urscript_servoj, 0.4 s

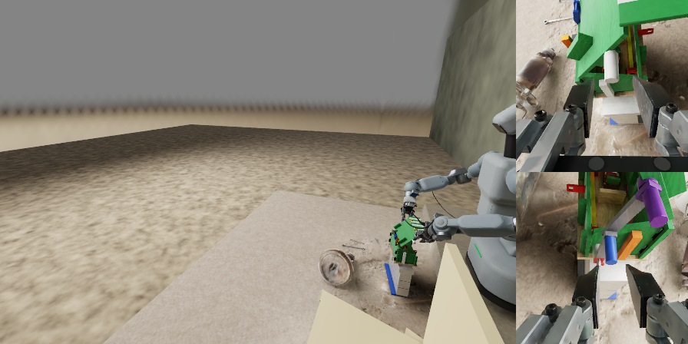R joints -37 36 -16 86 9 10 -59, 424 -151 345, 7 72 -69, 97 12 23, 24. L joints 62 -12 -2 -104 -26 -4 44, 384 226 418, 25 -68 -69, -97 -14 -21, 33. Camera 602 1836 1219, 44 -86 -28, -89 -45 0
servoj([-0.6423, 0.6320, -0.2791, 1.4971, 0.1652, 0.1726, -1.0301]) # right
rq_move(194) # right
servoj([1.0801, -0.2152, -0.0352, -1.8176, -0.4496, -0.0660, 0.7737]) # left
rq_move(172) # left

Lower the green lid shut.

servoj([-0.6397, 0.6807, -0.2991, 1.4683, 0.1304, 0.1672, -1.0070]) # right
rq_move(195) # right
servoj([1.0390, -0.3047, -0.0102, -1.7982, -0.3835, -0.0242, 0.7895]) # left
rq_move(170) # left
